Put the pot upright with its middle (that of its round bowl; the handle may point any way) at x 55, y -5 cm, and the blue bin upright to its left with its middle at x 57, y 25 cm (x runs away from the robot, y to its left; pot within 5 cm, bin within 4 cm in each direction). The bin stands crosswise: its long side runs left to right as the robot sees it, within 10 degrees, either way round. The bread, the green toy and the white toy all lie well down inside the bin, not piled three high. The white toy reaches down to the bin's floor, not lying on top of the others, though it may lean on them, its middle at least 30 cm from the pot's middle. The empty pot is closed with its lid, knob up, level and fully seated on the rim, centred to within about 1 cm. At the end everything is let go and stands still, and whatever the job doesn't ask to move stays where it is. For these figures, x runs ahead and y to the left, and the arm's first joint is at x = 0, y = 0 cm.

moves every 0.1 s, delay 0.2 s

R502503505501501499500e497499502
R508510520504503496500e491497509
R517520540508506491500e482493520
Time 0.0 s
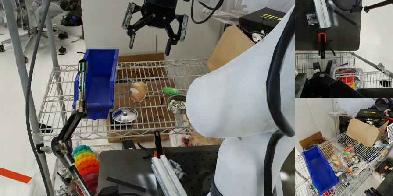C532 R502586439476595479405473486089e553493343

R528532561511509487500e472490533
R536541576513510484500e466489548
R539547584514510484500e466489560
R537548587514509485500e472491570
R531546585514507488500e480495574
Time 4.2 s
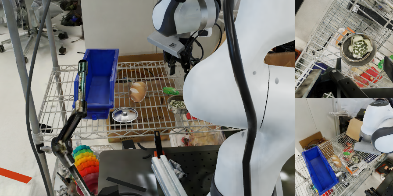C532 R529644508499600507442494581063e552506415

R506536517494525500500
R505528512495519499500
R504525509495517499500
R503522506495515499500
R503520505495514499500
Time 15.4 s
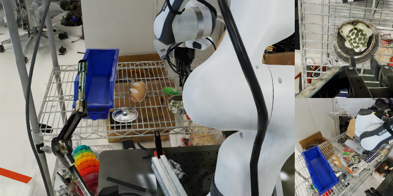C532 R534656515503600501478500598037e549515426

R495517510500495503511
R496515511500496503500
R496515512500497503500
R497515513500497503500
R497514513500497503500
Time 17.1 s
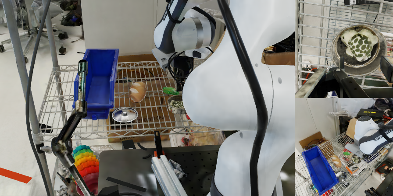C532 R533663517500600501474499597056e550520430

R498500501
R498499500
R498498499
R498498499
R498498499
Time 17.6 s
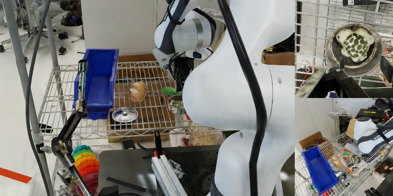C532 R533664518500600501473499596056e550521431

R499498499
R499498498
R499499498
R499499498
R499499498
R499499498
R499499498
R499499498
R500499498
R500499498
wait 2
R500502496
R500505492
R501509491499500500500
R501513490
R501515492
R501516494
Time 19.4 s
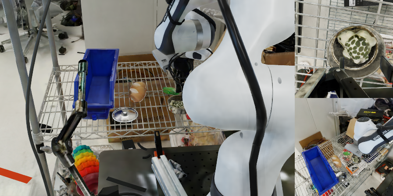C532 R533666516499600499473501596056e550522432

R501516497
R502516500
R502515502
R503514503
R503512504
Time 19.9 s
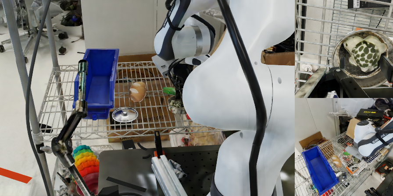C532 R532671514499600497473502596056e550525434

R503511505
R503511505
R503509505
R502509505
R502508505502499498500
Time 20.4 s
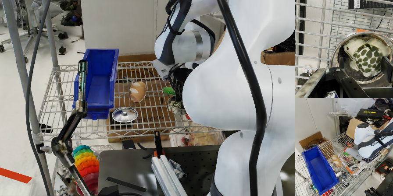C532 R532675514498600497474502596056e551527435

R502507505502499498500
R502505505502499498500
R503504505502499498500
R503503504503499498500
R503503504502499498500
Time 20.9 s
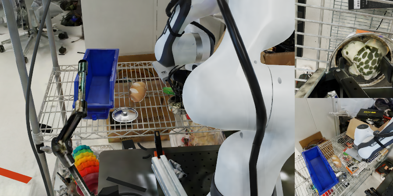C532 R532676514498600497474502596056e551528436

R503502504502499498500
R503502504502499498500
R503502504502499498500
R503502503502499498500
R503503503502499498500
R502502503502499498500
R502502503
R502502504
R502502504
R502502504
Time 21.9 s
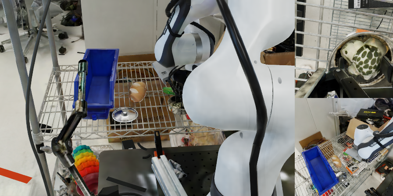C532 R533676514499600497473502596056e550528436

R502502503
R502502503
R501501502
R501501502
R501501502
R502501502
R502501502
R502501502
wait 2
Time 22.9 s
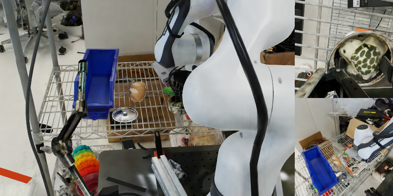C532 R533677515499600498473502596056e550528436

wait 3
R499501499
R499503499
R499503499
R500503499
R500503499500501500460
R500503499500501500460
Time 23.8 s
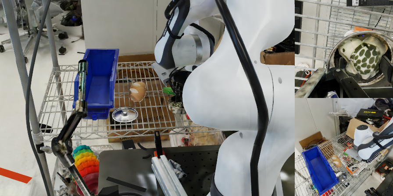C532 R533677515500600499472501596056e549528436

R500503498500501500460
R500505495499501500460
R500505495499501500460
R500505495499501500460
R500505495
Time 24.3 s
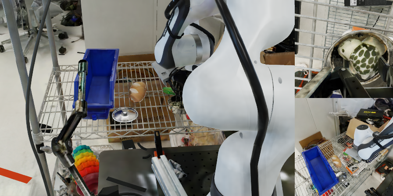C532 R533676516500600500472500596045e549528436

R500504495
R500504495
R500504495
R500504495
R501504495
R501504495
R501504495
R501504495
R501504495
R501504495
R501504495
R501500496
R501496497
R501493497
R502490497
R503485497
R504481497
R504481497
R503481497
R503482497
R503483496
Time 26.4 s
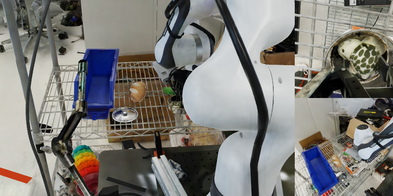C532 R533676517500600501473499596045e549528436

R503483495
R503484495
R503484495
R503484495
R503484495
R502484495
R502485496
R500488496
R499492496
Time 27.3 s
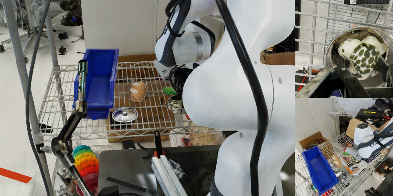C532 R534674517500600500473500596045e550527435

R498495496
R498496496
R498496496
R498496497
R497496498
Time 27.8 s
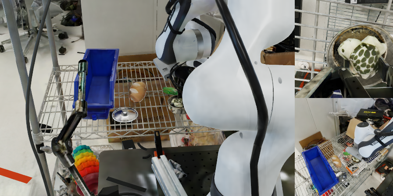C532 R535673516501600500473500596045e550526434

R497497498
R497497498
R497497498
R497497498
R497497498
R498497499
R499497499
R500498499
hold
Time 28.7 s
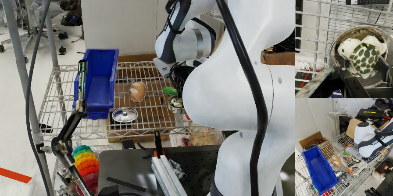C532 R534672516500600500473500596044e550525434

hold
hold
hold
hold
R500487501
R500475501
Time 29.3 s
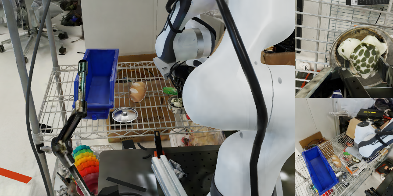C532 R534671516500600499473501596044e550524433

R499455501
R497441501
R486433504501501499490
R476432507502503499490
R466448510502504499490
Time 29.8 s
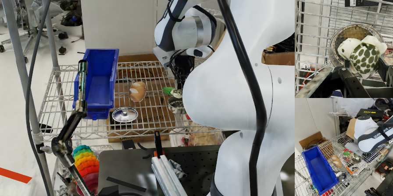C532 R533657517499600499473500596044e549518429

R460465513502505499490
R457480516502506499490
R469493516502506500490
R468498520502506500490
R466500524503507500490
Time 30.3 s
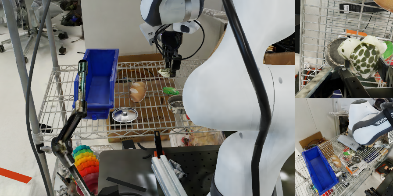C532 R519641519499600502475498597044e545511422

R460500528503508500490
R466503526502507499490
R464505527502506499490
R463505529503507499490
R460505532503507499490
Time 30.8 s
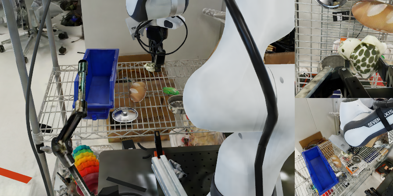C532 R506638523498600504480495598044e541513423

R469506529503506498490
R468506530503506498490
R466506531504507498490
R461505534504507498490
R470507529503506497490
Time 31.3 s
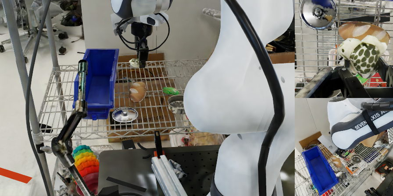C532 R493636528497600507485493599044e536517426

R468507530504506497490
R467507532504506497490
R462506534505507497490
R470507530504506497490
R467508531504506497490
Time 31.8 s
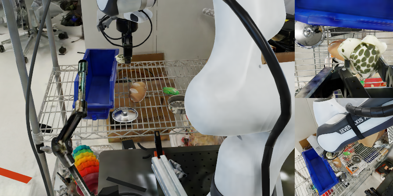C532 R479634534496600509490490599044e530522429

R465508532504507497490
R462507534505507497490
R469508530505506497490
R471510529505506497490
R475512528504506497490
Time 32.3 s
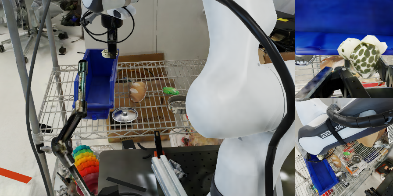C532 R466632539496599512494488599044e523529432

R477512527504506497490
R479512526504505497490
R481512524504505496490
R487515521504504496490
R491518518504504496490
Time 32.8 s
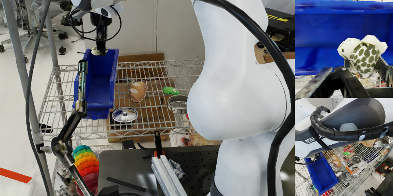C532 R457632544497599513497487599044e518537434

R494520516504504497490
R496521515504504497490
R497521514504503497490
R497519514504503497490
R497516514504503497490
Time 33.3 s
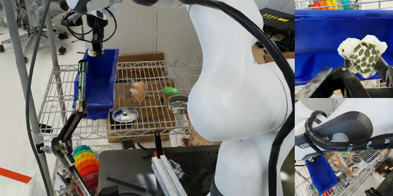C532 R455635545497599513498487599044e516541435

R497514513504503497490
R498512513504503497490
R499511512504503496490
R499511511504503496490
R500511511504503496490
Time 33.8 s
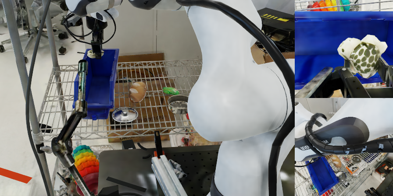C532 R455636546497599513498487599044e516543436

R500512510504503496490
R500512510504503497490
R500512510503503497490
R500512510503503497490
R500512510503503497490
R500512510503503497490
R500512510503503497490
R499510509503502497490
R498506507503501498490
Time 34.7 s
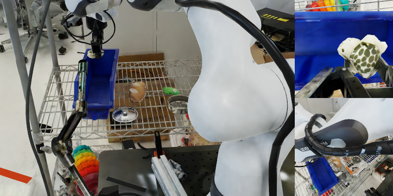C532 R455638547499599514500486599043e515544436

R498501506
R499497505
R500495504
R501496503
R500497503
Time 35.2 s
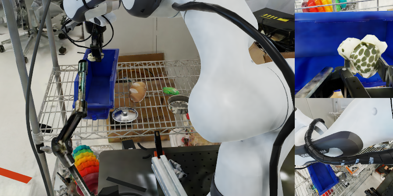C532 R454640548500599516500484599043e514547437

R500497502
R500497502
R500497502
R500497502
R500497502
R500507502
R500517502
R500531502
R499543502
R498536503
R498538503
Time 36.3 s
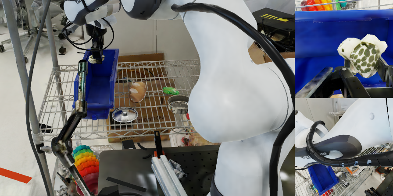C532 R455645547501599515500485599043e513550437

R497538504
R497533505
R497533505
R497530505
R497527506
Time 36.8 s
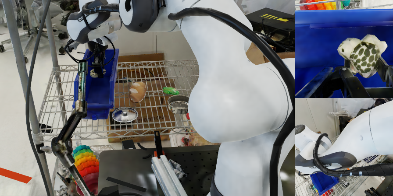C532 R455661547501599515500485599043e512558439

R497521506
R497517506
R497514505
R497511505
R498511505
